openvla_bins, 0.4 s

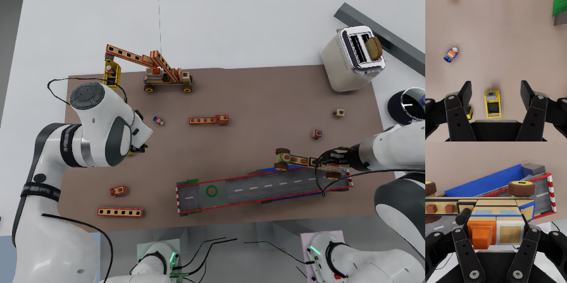R 402 71 645, 0 23 97, 98 18 -5, 64. L -255 -14 728, -1 23 97, 12 97 -23, 68. Camera 934, 1 -23 -97

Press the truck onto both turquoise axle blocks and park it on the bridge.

134 143 128 129 121 97 70 128 128 128 128 128 128 199
